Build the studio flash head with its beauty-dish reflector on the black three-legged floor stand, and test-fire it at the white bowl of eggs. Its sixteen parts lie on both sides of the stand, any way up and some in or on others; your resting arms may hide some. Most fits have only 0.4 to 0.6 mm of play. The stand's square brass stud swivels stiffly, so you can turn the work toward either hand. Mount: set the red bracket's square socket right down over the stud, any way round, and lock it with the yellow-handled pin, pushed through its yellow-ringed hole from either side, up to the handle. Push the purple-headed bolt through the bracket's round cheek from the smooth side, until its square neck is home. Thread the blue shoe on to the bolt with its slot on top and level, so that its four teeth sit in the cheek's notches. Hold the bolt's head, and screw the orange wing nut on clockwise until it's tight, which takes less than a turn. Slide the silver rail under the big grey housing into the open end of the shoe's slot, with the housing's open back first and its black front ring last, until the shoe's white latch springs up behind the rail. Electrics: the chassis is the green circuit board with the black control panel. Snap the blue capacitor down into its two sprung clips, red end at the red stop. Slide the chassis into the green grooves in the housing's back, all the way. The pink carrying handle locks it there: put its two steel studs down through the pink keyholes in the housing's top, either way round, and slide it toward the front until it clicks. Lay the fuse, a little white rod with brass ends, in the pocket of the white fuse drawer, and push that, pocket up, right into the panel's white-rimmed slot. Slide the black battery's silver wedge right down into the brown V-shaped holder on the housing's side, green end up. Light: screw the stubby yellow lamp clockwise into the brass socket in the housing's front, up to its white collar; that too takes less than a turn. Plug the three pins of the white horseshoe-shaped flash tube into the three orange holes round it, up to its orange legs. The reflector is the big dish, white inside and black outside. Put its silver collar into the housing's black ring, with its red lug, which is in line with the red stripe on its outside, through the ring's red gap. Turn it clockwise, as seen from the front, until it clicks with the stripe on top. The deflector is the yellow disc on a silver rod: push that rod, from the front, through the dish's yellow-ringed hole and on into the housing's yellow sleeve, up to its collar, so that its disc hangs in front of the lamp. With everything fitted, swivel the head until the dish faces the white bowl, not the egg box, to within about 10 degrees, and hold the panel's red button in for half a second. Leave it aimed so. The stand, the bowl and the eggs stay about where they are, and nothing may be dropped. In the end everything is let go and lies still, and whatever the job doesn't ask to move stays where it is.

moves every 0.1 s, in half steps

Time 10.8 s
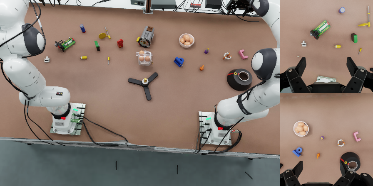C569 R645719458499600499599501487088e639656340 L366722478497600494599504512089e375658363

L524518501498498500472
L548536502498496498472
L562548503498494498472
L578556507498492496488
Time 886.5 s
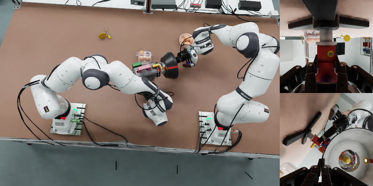C569 R548788410415505447527418449005e645689384 L511799387472527592404499471037e448702354

R484502497 L492572490486498499490
R482502497 L492572490486498499490
R482502497 L492572490486498499490
R484502497 L492572490486498499490
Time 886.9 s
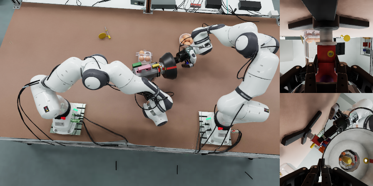C569 R545788409415505447527418449005e644689384 L511799387472527592404499471037e448702354

R484502497 L492572490486498499490
R482500497 L492572490486498499490
R482500495 L492572490486498499490
R480500495 L492572490486498499490
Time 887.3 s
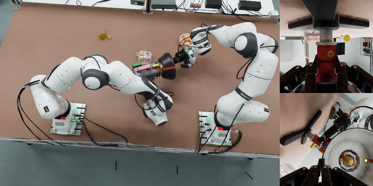C569 R544788409415505447527418449005e643689384 L511799387472527592404499471037e448702354

R484500495 L492572490486498499490
R488500496 L492572490486498499490
R492498496 L492572490486498499490
R494498498 L492572490486498499490
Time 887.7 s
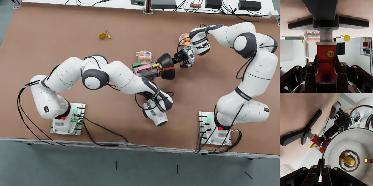C569 R542788408416506447526418449005e642689384 L511799387472527592404499471037e448702354

R494498498 L492572490486498499490
R496498498 L492572490486498499490
R496498498 L492572490486498499490
L492572490486498499490
L492572490486498499490
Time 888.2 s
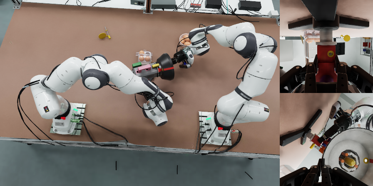C569 R541788408416505447527418449005e642690384 L511799387472527592404499471037e448702354

R504498502 L492572490486498499490
R504498504 L492572490486498499490
R504498502 L492572490486498499490
L492572490486498499490
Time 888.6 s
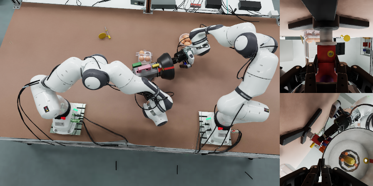C569 R542788409415504448527418450005e643690385 L511799387472527592404499471037e448702354

L492572490486498499490
L492572490486498499490
L492572490486498499490
L492572490486498499490
L492572490486498499490
L492572490486498499490
R498502498 L492572490486498499490
R496502498 L492572490486498499490
R494502498 L492572490486498499490
R492502496 L492572490486498499490
R490502496 L492572490486498499490
R490502496 L492572490486498499490
R490504498 L492572490486498499490
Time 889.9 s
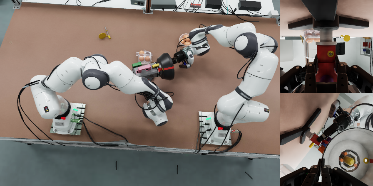C569 R541787408415504447528418450005e643690385 L511799387472527592404499471037e448702354

R490504498 L492572490486498499490
R488504498 L492572490486498499490
R488506498 L492572490486498499490
R488506498 L492572490486498499490
R488504500 L492572490486498499490
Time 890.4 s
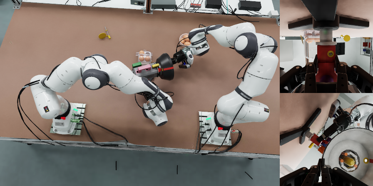C569 R540788407416504447528418450005e643690385 L511799387472527592404499471037e448702354

R490504500 L492572490486498499490
R490504502 L492572490486498499490
R490504502 L492572490486498499490
R492504502 L492572490486498499490
R492504502 L492572490486498499490
R492504502 L492572490486498499490
R494504502 L492572490486498499490
R494504502 L492572490486498499490
R496504502 L492572490486498499490
R500504504502502500496 L492572490486498499490
R506502506502504498496 L492572490486498499490
R508502506 L492572490486498499490
R508502506 L492572490486498499490
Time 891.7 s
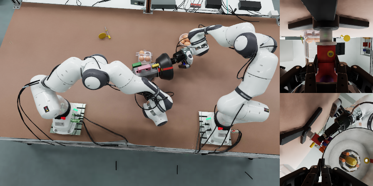C569 R539788408415505448526418449005e643690385 L511799387472527592404499471037e448702354

R510500502 L492572490486498499490
R512500500 L492572490486498499490
R512500500 L492572490486498499490
R512500500 L492572490486498499490
R512500500 L492572490486498499490
R512500500 L492572490486498499490
R510500500 L492572490486498499490
R510498500 L492572490486498499490
R510498500 L492572490486498499490
R508498500 L492572490486498499490
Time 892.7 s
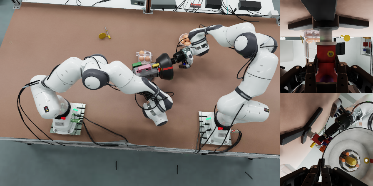C569 R540788408414505448525418449005e643689384 L511799387472527592404498471037e447702354

R506498500 L492572490486498499490
R502496496 L492572490486498499490
R496494494 L492572490486498499490
R496492492 L492572490486498499490
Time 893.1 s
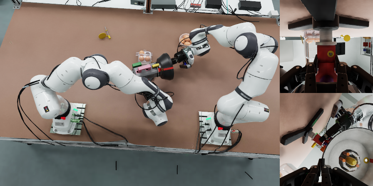C569 R541789409414506449525418448005e643689384 L511799387472527592404498471037e447702354

R494492494 L492572490486498499490
R494494496 L492572490486498499490
R496494496 L492572490486498499490
R498496498 L492572490486498499490
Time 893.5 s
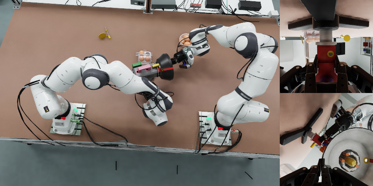C569 R541788408415506448525418448005e643689384 L511799387472527592404498471037e447702354

L492572490486498499490
L492572490486498499490
L492572490486498499490
R498498500498498504496 L492572490486498499490
R496498500498494506496 L492572490486498499490
R494500500498494508496 L492572490486498499490
R492504504498492510496 L492572490486498499490
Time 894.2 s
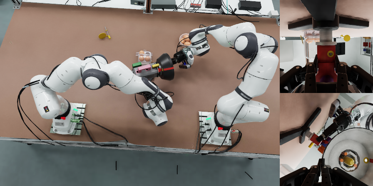C569 R541787407415504448527418449005e643689384 L511799387472527592404498471037e447702354

R490508506498494508496 L492572490486498499490
R488510506498494508496 L492572490486498499490
R488510504498494506496 L492572490486498499490
R488510504498494506496 L492572490486498499490
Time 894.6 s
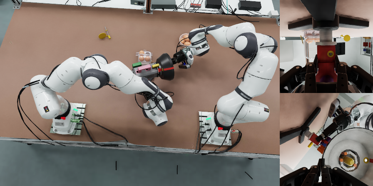C569 R540787407415503447528419449005e643689384 L511799387472527592404498471037e447702354

R488512506498494506496 L492572490486498499490
R488516508500496504496 L492572490486498499490
R488518510 L492572490486498499490
R488522512 L492572490486498499490
R489522514 L492572490486498499490
R489524514 L492572490486498499490
R490524512498498500496 L492572490486498499490
R492522508496498498496 L492572490486498499490
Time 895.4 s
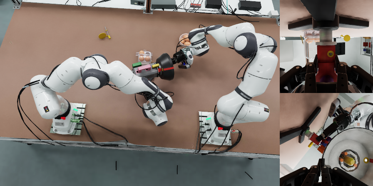C569 R540787407415503447529419449005e643690385 L511799387472527592404498471037e447702354

R492520510498500496496 L492572490486498499490
R492520510500500496496 L492572490486498499490
R492518512504502496496 L492572490486498499490
R493516514508502496496 L492572490486498499490
R492512512506502496496 L492572490486498499490
R492510508504502496496 L492572490486498499490
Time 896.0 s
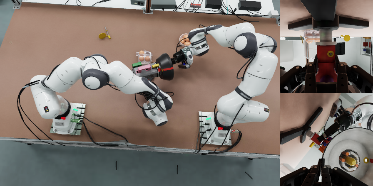C569 R540788408415504448528419448005e643690385 L511799387472527592404498471037e447702354

R494508504500502494496 L492572490486498499490
R494510500496502494496 L492572490486498499490
R494508500496502494496 L492572490486498499490
R494508498496502494496 L492572490486498499490
R492504500498502496496 L492572490486498499490
R492502500502500496496 L492572490486498499490
R492502498500500496496 L492572490486498499490
R492500496 L492572490486498499490
R492502496 L492572490486498499490
R492502496 L492572490486498499490
R492502496 L492572490486498499490
R492502496 L492572490486498499490
R492502496 L492572490486498499490
R492502496 L492572490486498499490
R492502496 L492572490486498499490
R492502496 L492572490486498499490
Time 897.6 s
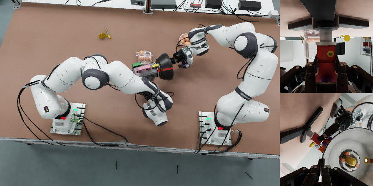C569 R539788408415505448527419448005e642689384 L511799387472527592404498471037e447702354

R494504496 L492572490486498499490
R496502498 L492572490486498499490
R504502502 L492572490486498497490
R508502504 L492572490486498497490
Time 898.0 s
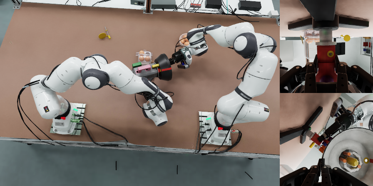C569 R538788407415506447526419448005e641689384 L511799387472527592404498471037e447702354

R508502504 L492572490486498497490
R500502500498502500496 L492572490488498496490
R492502496 L492572490488498496490
R494504492492502498496 L492572490488498496490
R496506490488502498496 L492572490488498496490
R497510484480500495496 L492572490488498496490
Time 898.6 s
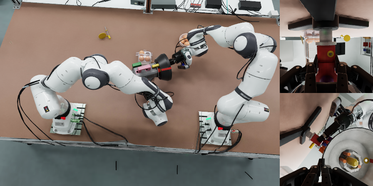C569 R538788406415505448525416451005e642689384 L511799387472528592404498471037e447702354

R499512478470500491496 L492572490488498498490
R501514472462500490496 L492572490488498496490
R503516468458500490496 L492572490488498498490
R503516466454500492496 L492572490488498496490
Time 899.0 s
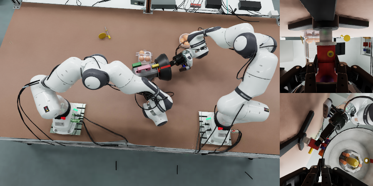C569 R539789403415503448518408466005e642689384 L511799387472528592404498471037e447702354

R501514464452498492496 L492572490488498496490
R501512464454498492496 L492572490488498496490
R499510466456498494496 L492572490488498496490
R497508476468498497496 L492572490488498496490
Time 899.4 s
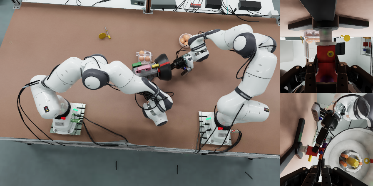C569 R540791398414497448512402486005e642691385 L511799387472528592404498471037e447702354

R497506478472498499496 L492572490488498496490
R497506480474498499496 L492572490488498496490
R495504482476498499496 L492572490488498496490
R497504480476500499496 L492572490488498496490
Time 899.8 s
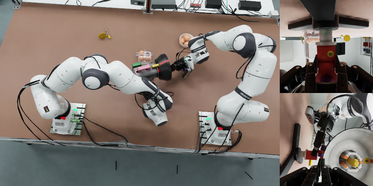C569 R541791395414494449509400498005e643691386 L511799387472528592404498471037e447702354

R497504480474500497496 L492572490488498496490
R495504484478500499496 L492572490488498496490
R495504486482500501496 L492572490488498496490
R494502488486498503496 L492572490488498496490
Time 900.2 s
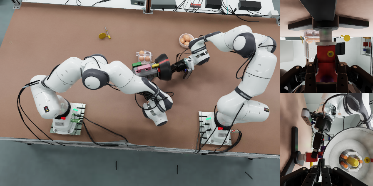C569 R542791394414492450506400505005e643692386 L511799387472527592404498472037e447702354

R494502488488498502496 L492572490488498496490
R494502488490498504496 L492572490486498497490
R494502488490498504496 L492572490486498497490
R496502488492498504496 L492572490486498497490
